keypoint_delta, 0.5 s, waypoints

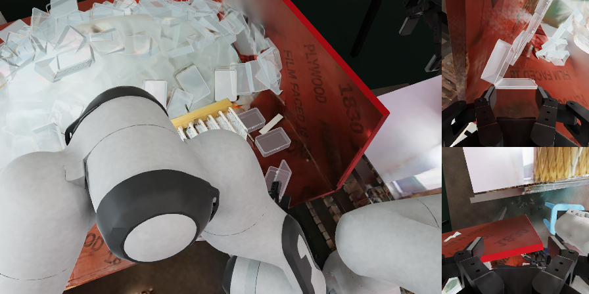R 348 469 485, 0 100 -1, 22 -1 -97, 85. L 147 838 369, 27 14 95, -46 -85 26, 53. Camera 900, 0 86 52, 100 0 0

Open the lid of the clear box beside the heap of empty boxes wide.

R500500500 L515492497531534487466475513
